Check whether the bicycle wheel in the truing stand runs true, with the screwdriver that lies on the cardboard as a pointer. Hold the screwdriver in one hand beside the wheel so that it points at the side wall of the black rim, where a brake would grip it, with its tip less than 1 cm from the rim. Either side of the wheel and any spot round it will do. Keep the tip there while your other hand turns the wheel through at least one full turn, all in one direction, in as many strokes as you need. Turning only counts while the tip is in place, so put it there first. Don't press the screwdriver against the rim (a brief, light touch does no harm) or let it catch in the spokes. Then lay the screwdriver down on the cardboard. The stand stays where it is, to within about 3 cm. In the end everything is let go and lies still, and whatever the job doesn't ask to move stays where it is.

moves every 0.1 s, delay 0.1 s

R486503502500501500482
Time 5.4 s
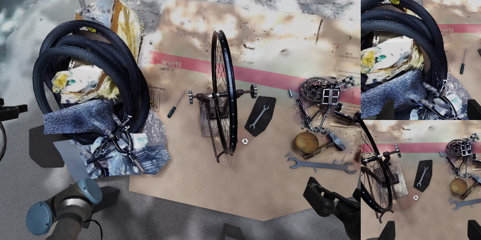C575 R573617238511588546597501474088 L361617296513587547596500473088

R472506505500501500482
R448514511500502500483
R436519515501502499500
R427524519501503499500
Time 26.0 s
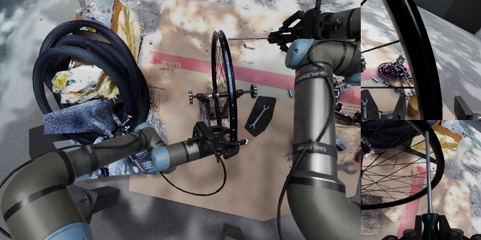C575 R566651359436566539505453588024 L539678272591529530540460417062

L501563475529501506500
L501562483526501506500
L501557489525501505500
L501546495520501504500
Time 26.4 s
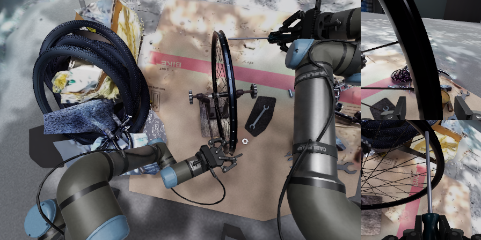C575 R566651359436566539505453588024 L539701265589524538541493409062

L500539497517501503500
L498526499511500502500
L497518499508500501500
L489506497504500500500
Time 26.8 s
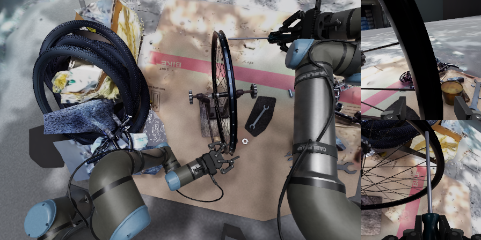C575 R566651359436566539505453588024 L538712264589520541540509409062

L482501495
L478491494497500499500
L481483495495500499500
L489461500486500497500
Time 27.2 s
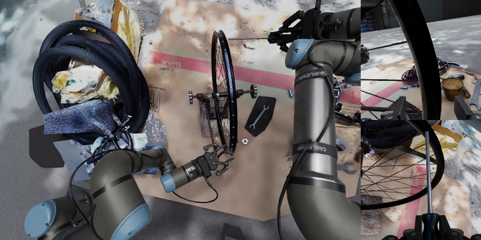C575 R566651359436566539505453588024 L532711262589520541540508409062

L496446504479500496500
L500425514470499493500
L499420520467498493500
L498417532465497493500
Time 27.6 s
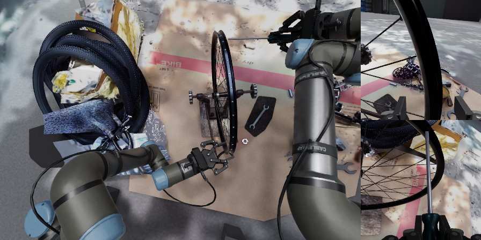C575 R566651359436566539505453588024 L531688265590527534540475412062

L498420537465498493500
L497426549464497493500
L496430555464497493500
L495439564465496494500
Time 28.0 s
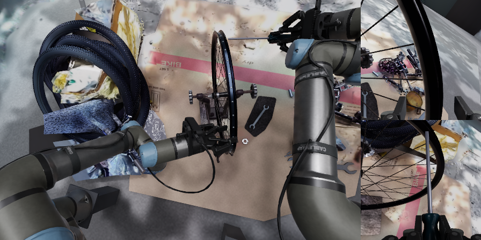C575 R566651359436566539505453588024 L530662281591533523540436434062

L495444568465496494500
L494456575465496495500
L494462578464496495500
L494475575468496496500
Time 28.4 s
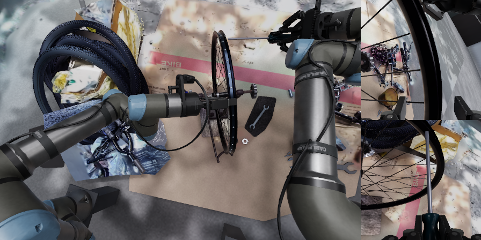C575 R566651359436566539505453588024 L528645307593535512537412471062

L494484569471496496500
L497493550479497498500
L500497537485498498500
L502500517493499500500
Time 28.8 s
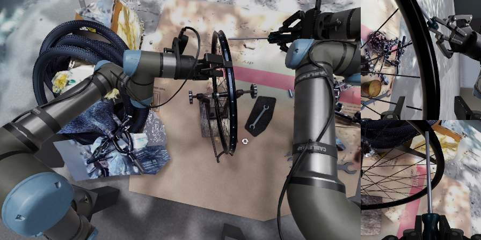C575 R566651359436566539505453588024 L527641327593535505535406500062

L501500509
hold
L500497500
L500498500
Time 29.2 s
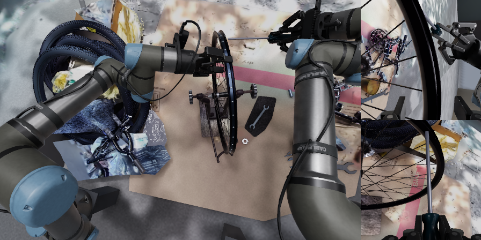C575 R566651359436566539505453588024 L527641329593535505535406502062

L500498500
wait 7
L507501498501500500500
L513502496502500500500
L519504497
L519506499
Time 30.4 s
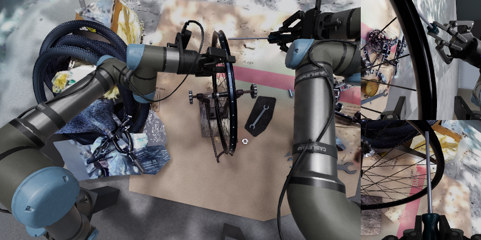C575 R566651359436566539505453588024 L532641328594535506535406500062

L516506492504501500500
L511506484507501501500
L506508466514502501500
L505508455519502502500
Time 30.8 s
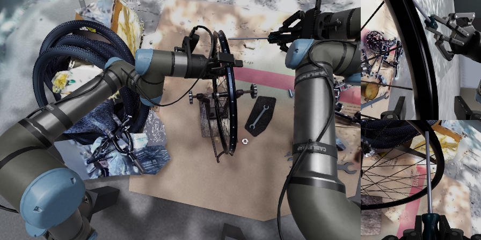C575 R566651359436566539505453588024 L535643323593535508536407493062

L505514441525503503500
L505519439527503503500
L504527437529504504500
L504532439529504504500
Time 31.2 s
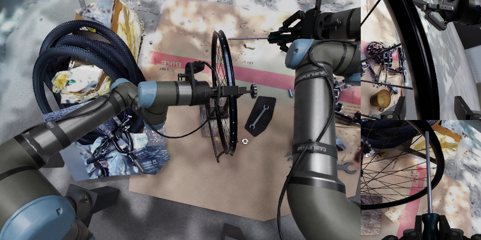C575 R566651359436566539505453588024 L537649302593534515537416461062

L504538443529503505500
L504541446528503504500
L504549452528503505500
L503555454528503505500
